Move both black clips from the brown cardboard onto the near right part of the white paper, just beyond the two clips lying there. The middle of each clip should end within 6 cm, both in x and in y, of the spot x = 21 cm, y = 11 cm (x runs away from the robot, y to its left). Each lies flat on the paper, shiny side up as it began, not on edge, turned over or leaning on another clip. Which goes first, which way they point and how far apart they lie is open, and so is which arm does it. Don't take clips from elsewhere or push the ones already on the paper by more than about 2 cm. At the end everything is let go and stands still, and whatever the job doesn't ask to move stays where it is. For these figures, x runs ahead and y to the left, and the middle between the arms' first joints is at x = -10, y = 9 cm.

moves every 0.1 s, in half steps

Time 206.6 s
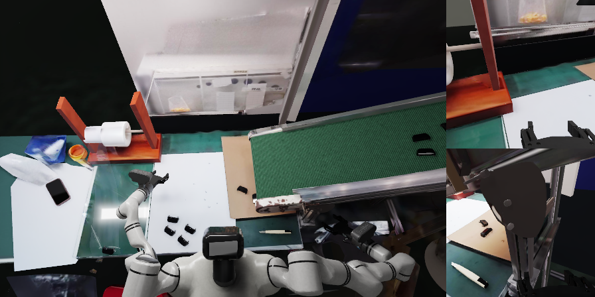C558 R629801336457557570586502552062e616735270 L425803399521559578597500474062e432759287

R478514489506498502500
R453530478512498504500
R441540468512498506500
R441534470512500506500
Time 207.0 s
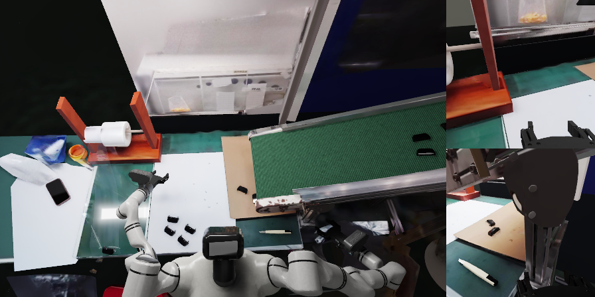C558 R620806332455551573585499553062e611741266 L425803399521559578597500474062e432759287

R441530472512500506500
R439530470512500506500
R437526472512502506500
R435524474512504504500
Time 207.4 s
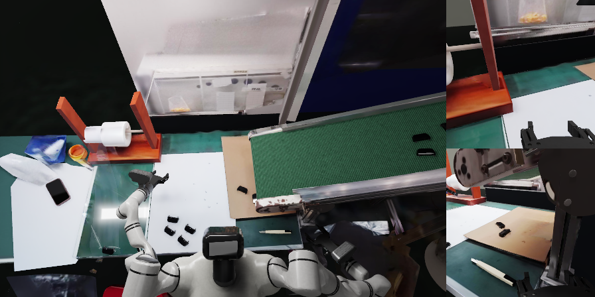C558 R608812327454543577585496553062e602748259 L425803399521559578597500474062e432759287

R435524472512504506500
R433520476512504506500e447528476
R433514482512506504500
R431514484512506504500
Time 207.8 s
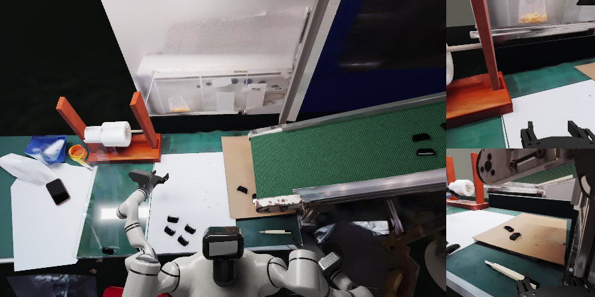C558 R594816322455535582586493550062e590754254 L425803399521559578597500474062e432759287

R430510498512508504500
R431504516514510504500
R433504520512510506500
R443500534510510506500
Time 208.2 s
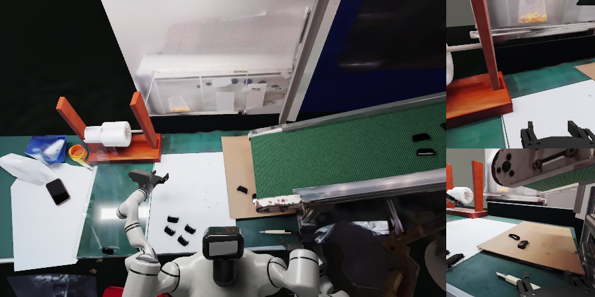C558 R581817325459526587589490545062e576759252 L425803399521559578597500474062e432759287

R454496548510512504500
R454496554510514504500
R452498556508514504500
R458502552504518506500
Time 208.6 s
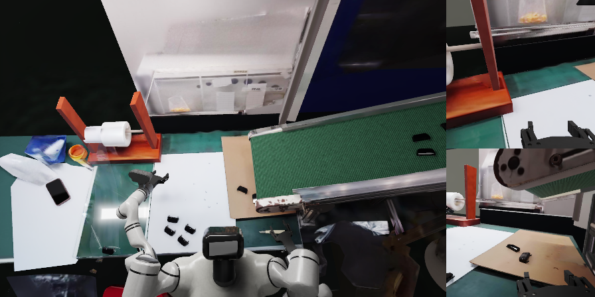C558 R570816337466519592592490537062e567759250 L425803399521559578597500474062e432759287

R468506547502520506500
R468512545500518506500
R464514547498518506500
R463514541496516506500
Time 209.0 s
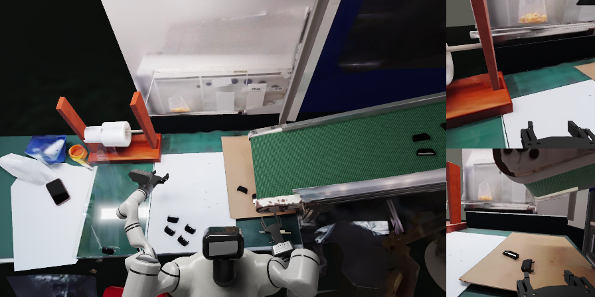C558 R561818347476518595596493525062e565758245 L425803399521559578597500474062e432759287

R481510525496512504500
R485508519496510504500
R479508521494510504500
R479508519496508504500
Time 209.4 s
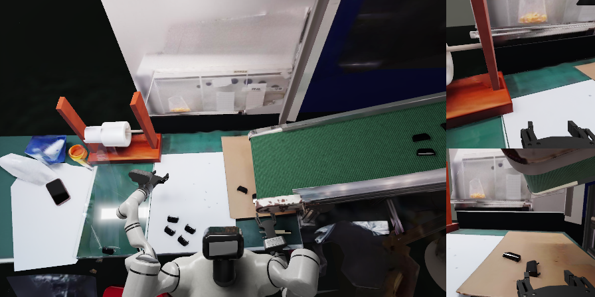C558 R556819352482520596598496519062e564757244 L425803399521559578597500474062e432759287

R486508514496506504500
R488506512496506504500
R488502510
R490504508498504502500
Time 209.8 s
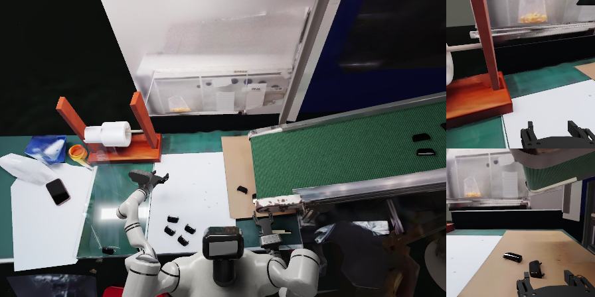C558 R554820354486522597599498515062e565758245 L425803399521559578597500474062e432759287

R490504508
R490502508498502502500
R490504508
R492502508498502502500
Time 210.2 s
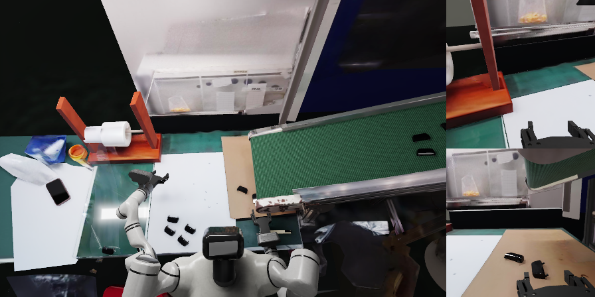C558 R552821356487523597599499514062e565758245 L425803399521559578597500474062e432759287

R496502504
hold
hold
hold
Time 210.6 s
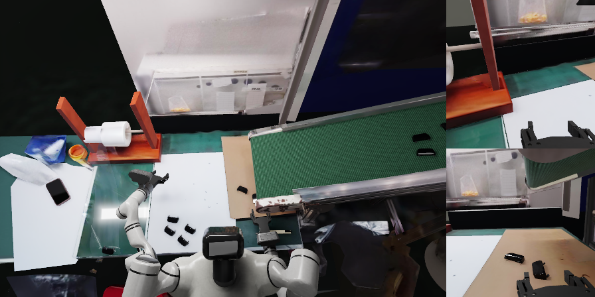C558 R551821356487523597599500513062e565758246 L425803399521559578597500474062e432759287

R495504528498500500488
R490508556494500498488
R489502542496500500492
R489502536
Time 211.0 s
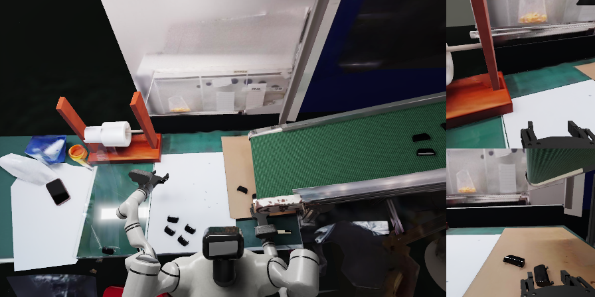C558 R550822364488526596599500512050e567760250 L425803399521559578597500474062e432759287

R491506540496500500500
R489500542
R495500528
R497508520494500500500
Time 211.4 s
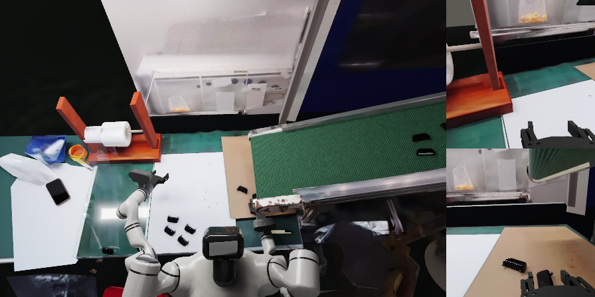C558 R549823371488528595599500513050e568761256 L425803399521559578597500474062e432759287

R499510518492500498500
R499508518494500498500
R498508514496500500500
R498506512496500500500
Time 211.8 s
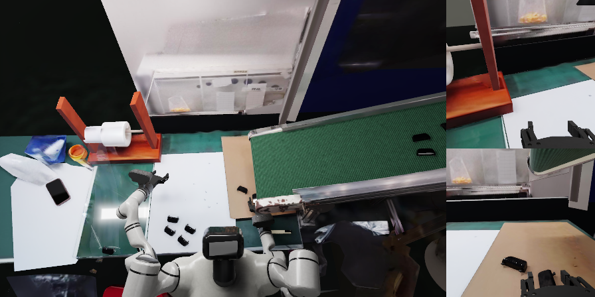C558 R548826374488532594599500513050e569762258 L425803399521559578597500474062e432759287

R500508508494500500500
R500508508
R500510508496500498500
R500506506
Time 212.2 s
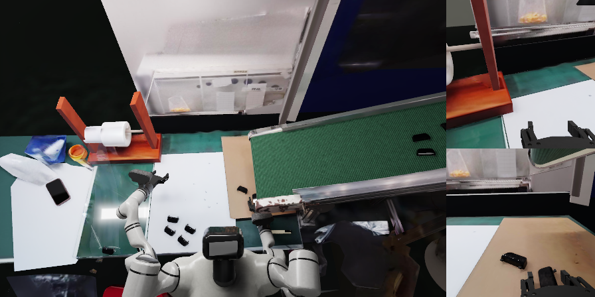C558 R548828375488536593599500513050e569762259 L425803399521559578597500474062e432759287

hold
hold
hold
hold
R500500500500500500460
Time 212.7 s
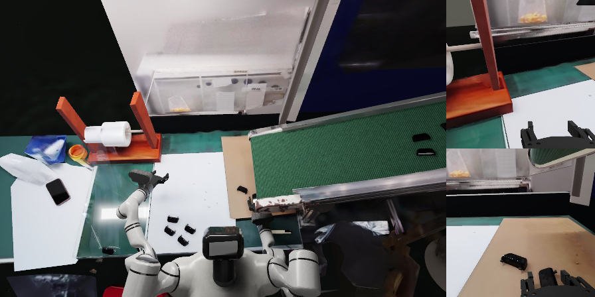C558 R548827375488536593599500513044e569762259 L425803399521559578597500474062e432759287

R502500500500500500460
R502500500500500500463
R500500500500500500474
R500500500500500500474
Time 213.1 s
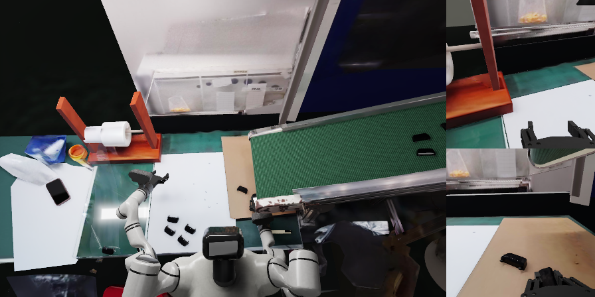C558 R548828375488536593599500513027e569762259 L425803399521559578597500474062e432759287

R500500500500500500474
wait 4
R501482482510500502490
R505464466518500503490
R509480472512500500490
R506496490
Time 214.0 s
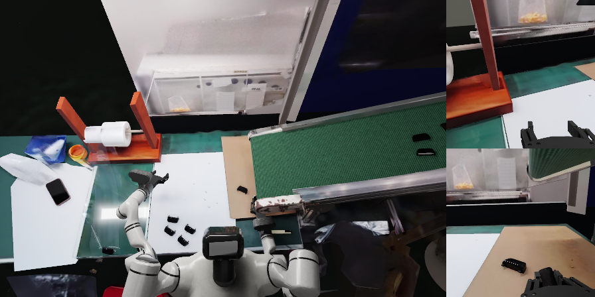C558 R549823371488528595599500513027e570761256 L425803399521559578597500474062e432759287

hold
hold
hold
R475494481500492500490
R451490464500484498490
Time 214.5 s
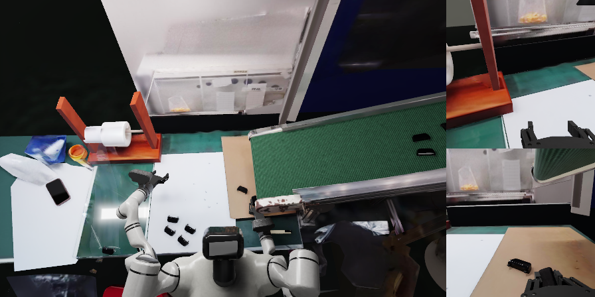C558 R545822369484527595599500517027e571761255 L425803399521559578597500474062e432759287

R446492454500480498490
R467496467500486498490
R469496469498486496490
R453492464498482498490
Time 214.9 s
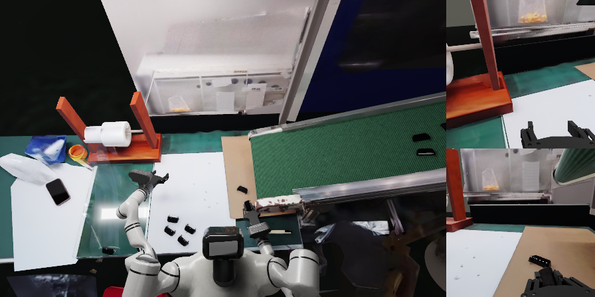C558 R535820361472528592596498529027e574759250 L425803399521559578597500474062e432759287

R444496456498480496490e528490487
R465498469498488496490e524492495
R465502475494486498490
R449502470492480498490
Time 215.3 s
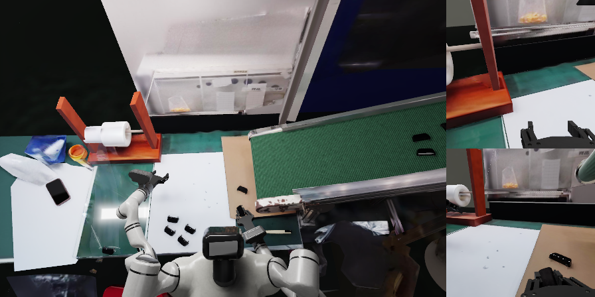C558 R524819354460532586590498543027e579757249 L425803399521559578597500474062e432759287

R439504464494478496490
R461504475496486496490
R459506477494484496490
R445510472490478494490
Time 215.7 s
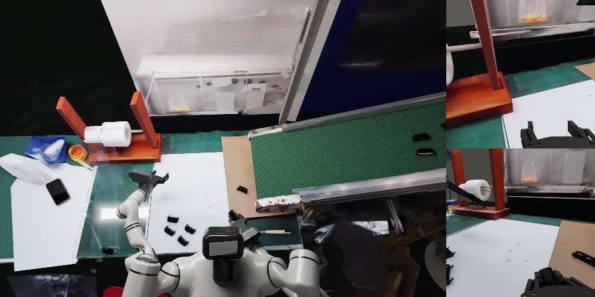C558 R515820349452536580585498552027e581757249 L425803399521559578597500474062e432759287

R441510472490476494490
R447508474490478496490
R455506476490480496490
R463504481492482496490
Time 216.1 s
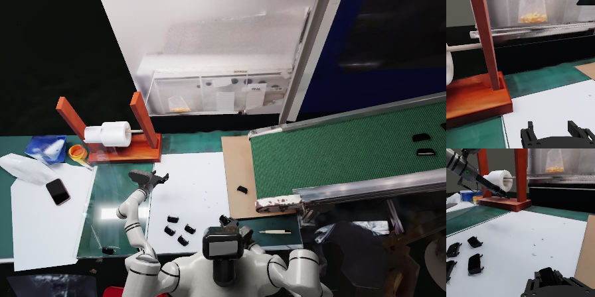C558 R504822343442543569576499565027e583757253 L425803399521559578597500474062e432759287

R469506485494486496490
R480504489496490498490
R490510494
R498516500
